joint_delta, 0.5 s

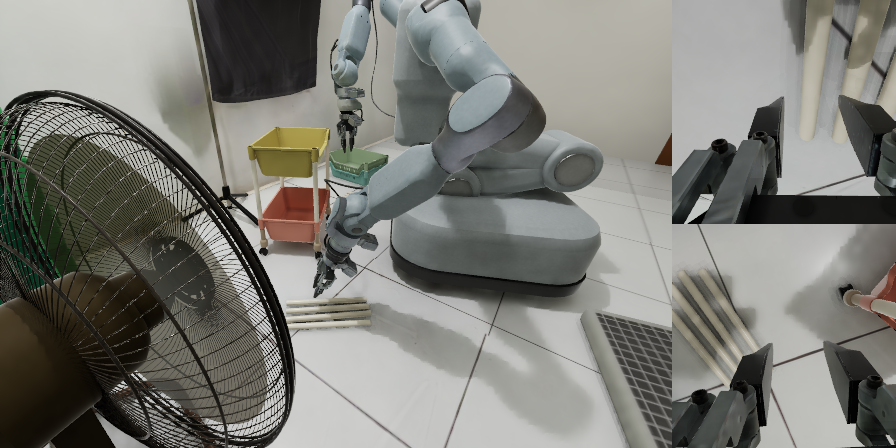R joints -114 -55 44 129 23 -10 -29, 256 -208 312, -6 6 -100, 69 72 0, 34. L joints 95 -31 -11 -97 96 -13 23, 255 403 55, 39 -1 -92, -28 95 -13, 35. Camera 76 1033 657, 16 -85 -50, -98 -19 0

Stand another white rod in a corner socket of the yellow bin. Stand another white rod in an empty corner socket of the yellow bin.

R272465443378297461612502 L500500500501500501500499
